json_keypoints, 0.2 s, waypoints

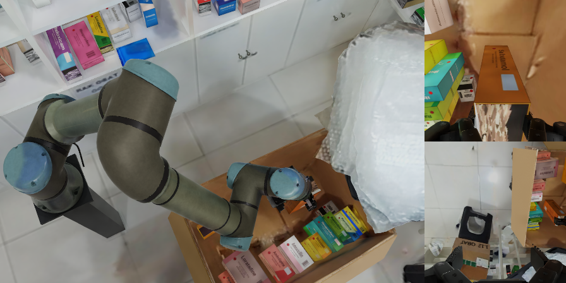R 377 -394 1127, 48 -1 -88, -1 100 -1, 88. L 674 9 647, 41 0 -91, -1 100 0, 54. Camera 283 -131 1853, 16 32 -93, 90 -44 0
{"right": {"points": [319.6, -392.5, 1232.6, 377.5, -447.4, 1128.2, 376.9, -339.8, 1126.6]}, "left": {"points": [624.8, 8.6, 756.9, 673.4, 46.1, 647.3, 673.9, -28.2, 647.3]}}

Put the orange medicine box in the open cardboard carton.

{"left": {"points": [625.1, 9.1, 757.2, 673.7, 63.1, 647.5, 674.3, -44.5, 647.6]}}
